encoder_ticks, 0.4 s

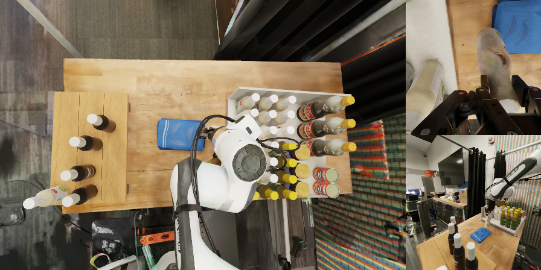R joints 29 -7 -45 -139 -1 150 -11, 529 -140 175, 27 -1 -96, 8 100 1, 29. Camera 452 7 912, 8 -14 -99, -2 -99 14
2379,1966,1537,470,2038,3753,1920,29

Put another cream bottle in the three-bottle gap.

2366,1958,1474,548,2056,3665,1810,0
